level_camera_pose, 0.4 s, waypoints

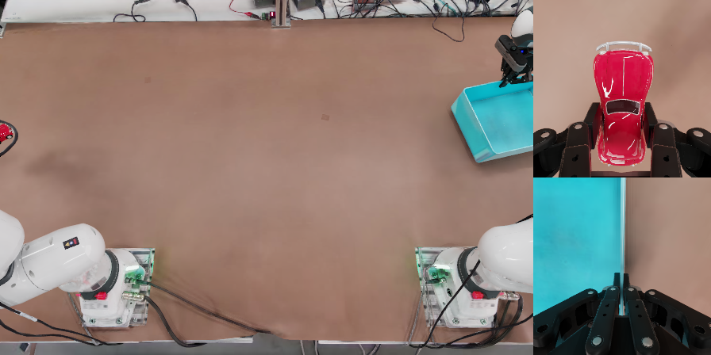R 775 929 655, 3 99 -11, -23 11 97, 5. L -893 900 453, 1 100 3, 66 2 -75, 40. Camera 1036, -2 94 33, 100 2 0
R694732414503599489477511597005 L277725363501600503566502425040

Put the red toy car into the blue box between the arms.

R694728413502599490477511597000 L277719362500600500566500425000
